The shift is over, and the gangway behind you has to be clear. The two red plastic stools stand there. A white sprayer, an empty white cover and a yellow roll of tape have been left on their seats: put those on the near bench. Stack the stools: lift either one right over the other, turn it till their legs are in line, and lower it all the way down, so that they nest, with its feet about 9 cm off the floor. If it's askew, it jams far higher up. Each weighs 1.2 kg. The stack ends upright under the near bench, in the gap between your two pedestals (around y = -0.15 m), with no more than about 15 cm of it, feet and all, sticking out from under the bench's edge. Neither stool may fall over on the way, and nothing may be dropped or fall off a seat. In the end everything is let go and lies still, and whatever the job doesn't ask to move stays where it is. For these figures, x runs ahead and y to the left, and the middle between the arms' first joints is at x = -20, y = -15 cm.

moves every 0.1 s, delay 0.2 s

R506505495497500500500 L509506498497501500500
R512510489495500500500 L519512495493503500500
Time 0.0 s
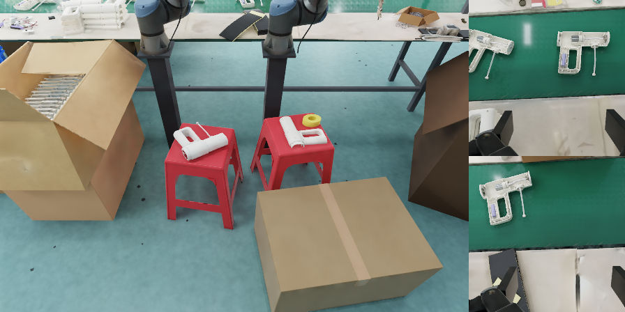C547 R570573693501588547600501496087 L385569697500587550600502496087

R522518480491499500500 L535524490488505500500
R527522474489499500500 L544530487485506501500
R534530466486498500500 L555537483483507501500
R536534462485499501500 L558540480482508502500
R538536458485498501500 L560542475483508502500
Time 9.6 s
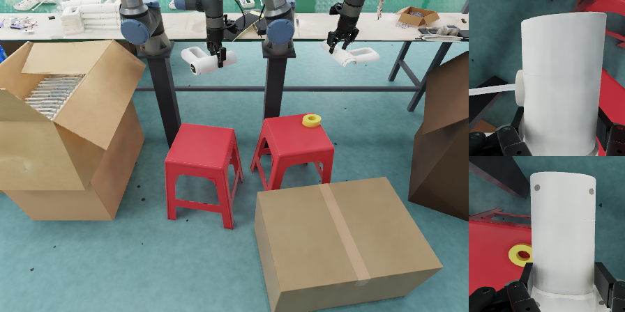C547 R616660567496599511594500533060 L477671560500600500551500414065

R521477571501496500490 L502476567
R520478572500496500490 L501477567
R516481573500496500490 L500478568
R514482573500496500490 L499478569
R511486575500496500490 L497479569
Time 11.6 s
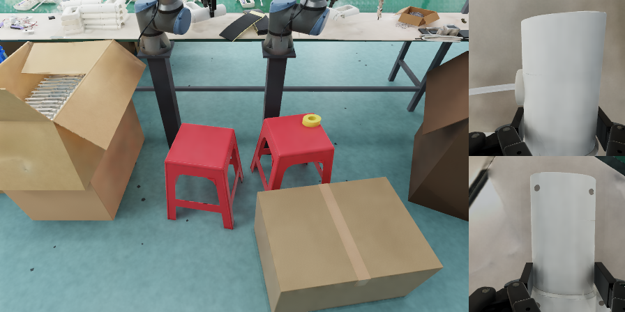C547 R626660679493599511585500553060 L463659662500600500551500414065

R499523502 L499522501
R499521500 L500520501
R500513500500500500527 L500512500500500501522
R500506500500500500527 L500506500500500501522
R500501500500500500527 L500501500500500500522
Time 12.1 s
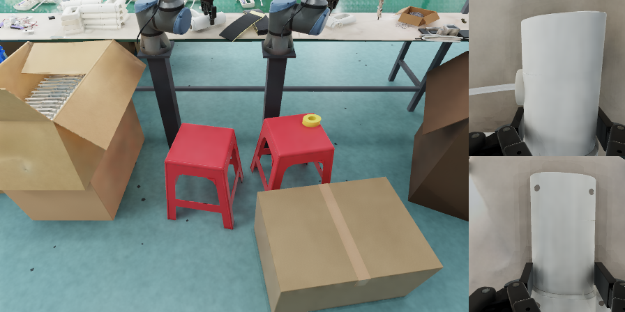C547 R626670680493599511585500553060 L463669663500600500551500414065

R500500500500500500520 L500501501500500500515
R500500500500500500506
hold
hold
hold
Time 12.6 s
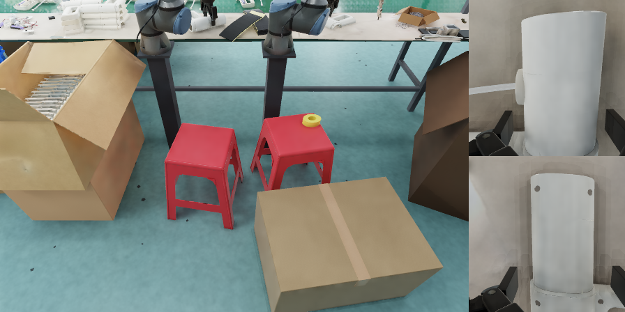C547 R626671680493599510585500553087 L463670663500600500551500414087

R500489500 L500490500
R500478500 L500479500
R501459498 L500462498
R501449496500499500500 L501453497
R503444480499496499500 L505451481500497500500
R505448466498493499500 L509456467500494500500
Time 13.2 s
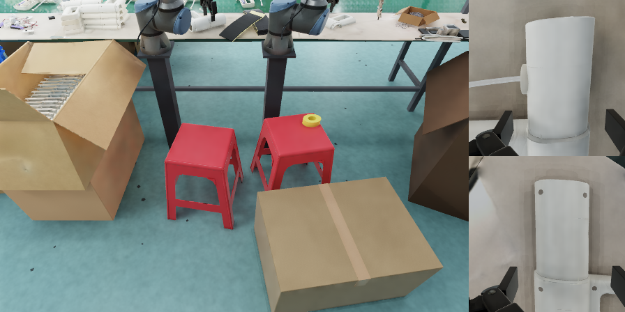C547 R626662679493599510585500553087 L463662663500600500551500414087

R508463446498490498500 L514472448500491500500
R509475437498489497500 L516485441500491500500
R509491428497487497500 L517501433500490500500
R508497426497487497500 L517508432500490500500
R506506425497485498500 L516518432500489501500
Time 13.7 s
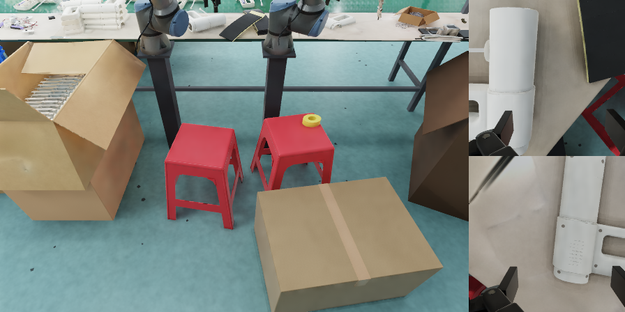C547 R628645660495600506577500564087 L468647645500600500560500420087

R504510425498485497500 L514523434499488501500
R501517426498484498500 L510531436499488501500
R499520427499484498500 L509534438498487501500
R496525429499483499500 L506541440498488502500
R495528430500482499500 L504544442497487502500
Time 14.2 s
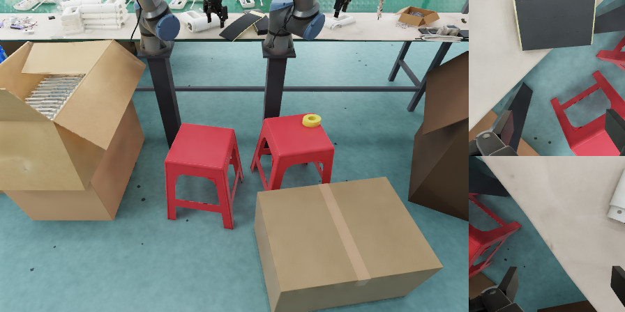C547 R631648626498600502560500580087 L475656615499600499573500432087

R492533432500482500500 L501549446497488502500
R491534433500482500500 L500551448497487502500
R489537435500482500500 L498554452497488503500
R488538435500482500500 L496555453497487503500
R486541437500482501500 L495557456496488502500
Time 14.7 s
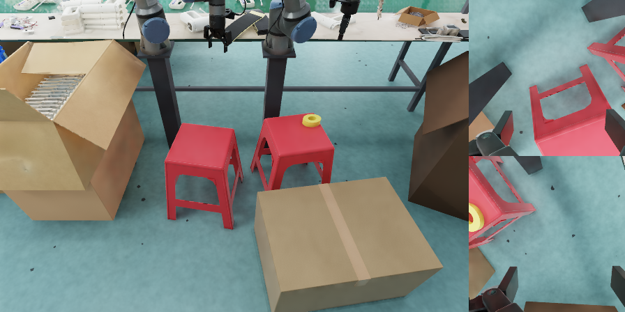C547 R628662595498600501536500593087 L477677590497600494585500448087

R484542439500482502500 L494558457496488502500
R481546442500483503500 L492559458496489502500
R479548445500484504500 L491559458496488502500
R475552450500485504500 L490560460496489502500
R473554454500486505500 L490560461496490501500
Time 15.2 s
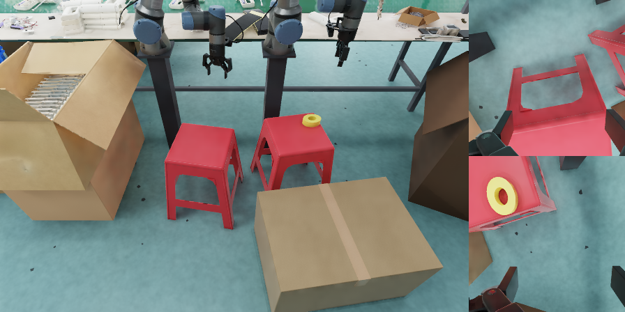C547 R621681568496600500509500600087 L475703571496599488594500465087

R469556458500488505500 L488560463497491501500
R468556460500490504500 L486560464497492501500
R470551466500494502500 L485554470498494501500
R472546471500496502500 L484547476498496501500
R480534480 L486534484
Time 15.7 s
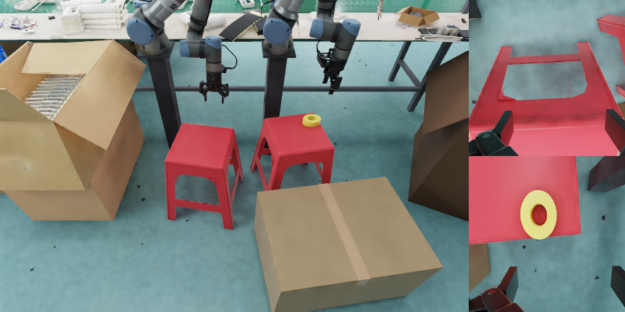C547 R608705548489599499489500599087 L470730554496598482598500479087

R485525485 L488526489
R493512493 L494513494
R497505496 L497506497
hold
hold
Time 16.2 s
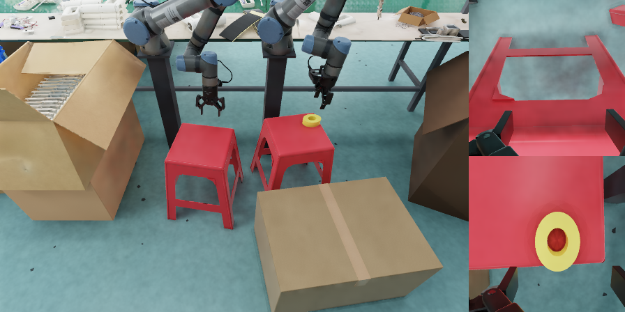C547 R601718540488599499487500599087 L465742548496598481598500482087

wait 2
R498509500
R496518500
R494532499
R493538499
R493541499
R494539500
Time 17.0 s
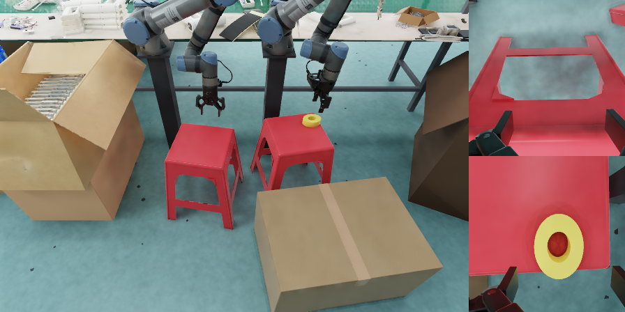C547 R600725540488599498487500599087 L465743548496598481598500482087

R496532499
R496526500
R497520500
R497518500
R498512500500501500460
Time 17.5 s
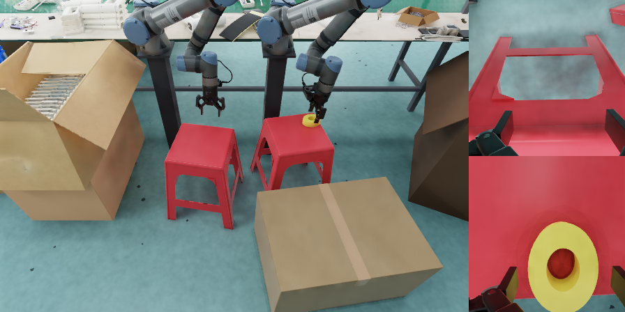C547 R597740540488599498487500599087 L465743548496598481598500482087

R499506500500501500460
R500501500500500500460
R500500500500500500465
R500500500500500500465
R500500500500500500465
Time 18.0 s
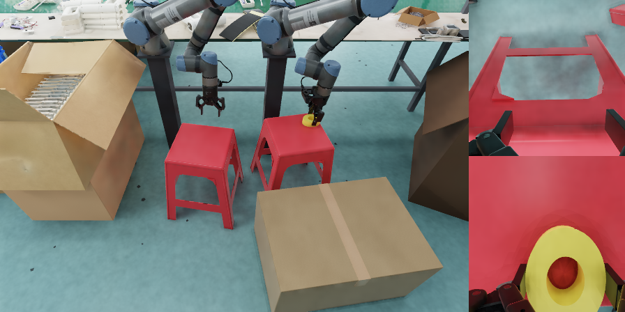C547 R597744540488599499487500599070 L465743548496598481598500482087

R500488500
R500476500
R500465500
R500465500
R500477500
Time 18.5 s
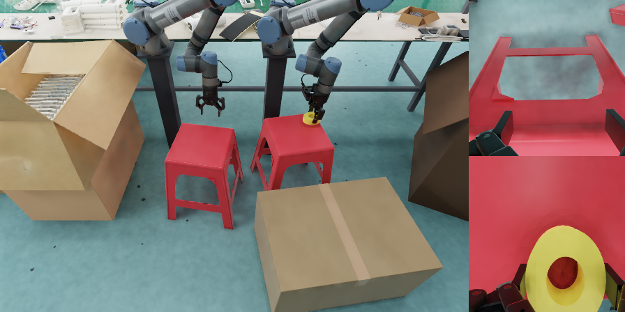C547 R597739540488599499487500599070 L465743548496598481598500482087

R500490500
hold
hold
R500489500 L495507501
R501477501 L490514501
R505458504 L482524501
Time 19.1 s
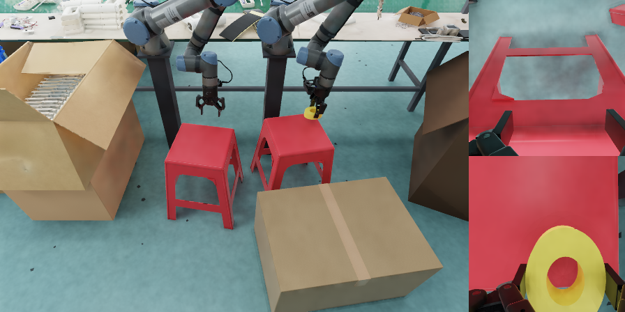C547 R597731540488599499487500599070 L465743548496598481598500482087

R509449508 L481528501
R516439514 L478531500
R520437519 L479530499
R526436525 L481527496
R528437528 L483523494
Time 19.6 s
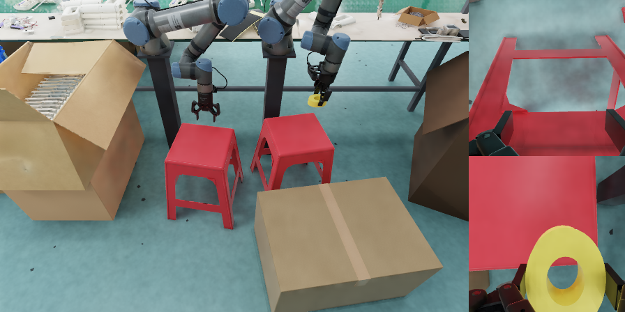C547 R600711543487599498487500599070 L458753548496598481598500482087

R531438532 L489514489
R532439534 L493506485
R530442541 L496501484
R528444545 L496500485500499500500
R523447551 L492500484500497500500
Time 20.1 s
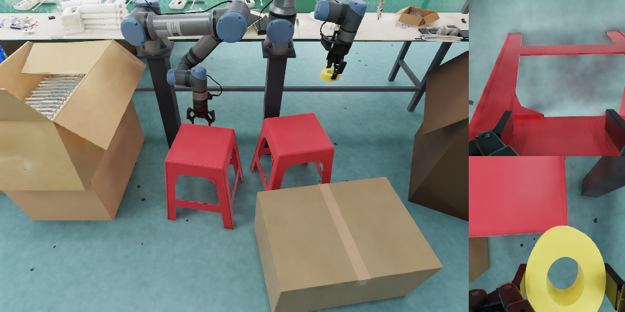C547 R612684556487599498487500599070 L452760544496598481598500482087

R521449554 L489499481499495500500
R516454559 L484499476499494500500
R514457562 L482500472499493500500
R509462566 L480500469499493500500
R506464568 L482499468498492499500
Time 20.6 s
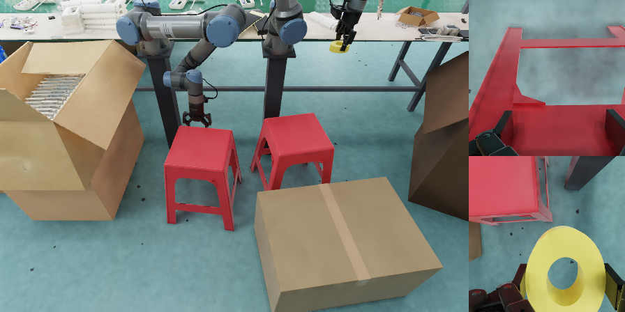C547 R622661580488599498487500599070 L447760535497598480599501488087

R500469571 L483498468498492499500
R496472571 L483499467498492500500
R488480573 L484500467499493500500
R483485573 L485500466499493500500
R476496570 L486500466499493499500
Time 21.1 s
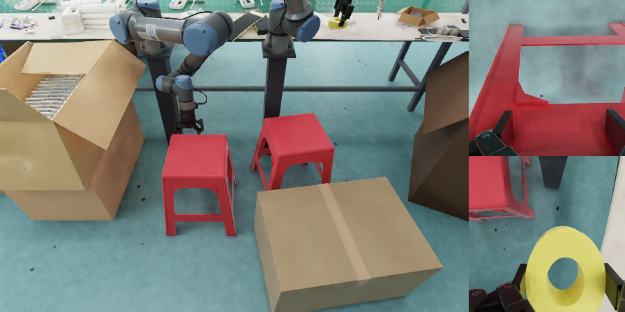C547 R623647611488599498487500599070 L438759521500597478600500500087

R473502567 L487500466498492500500
R474515557 L487500466498492500500
R477524548 L488499465498492500500
R483533533 L489499464499493499500
R487535524 L490500464499493499500
